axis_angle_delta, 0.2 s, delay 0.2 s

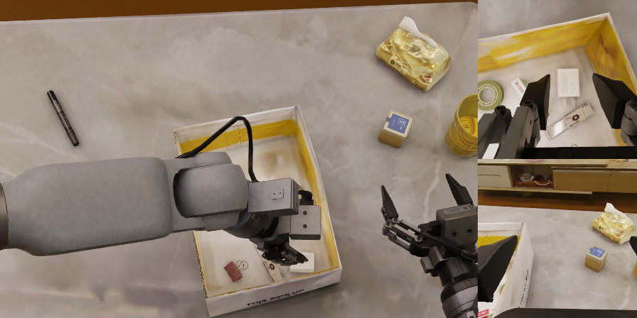R 414 -209 252, 96 14 -26, 14 -99 -2, 98. L 361 -55 112, -5 -50 -87, -100 9 0, 43. Camera 106 65 1064, 40 -2 -92, -5 -100 0

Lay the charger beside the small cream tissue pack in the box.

left position: 0.1 -0.1 -5.0; rotation: 0.26 0.27 0.92 0.6; gripper: 4.2
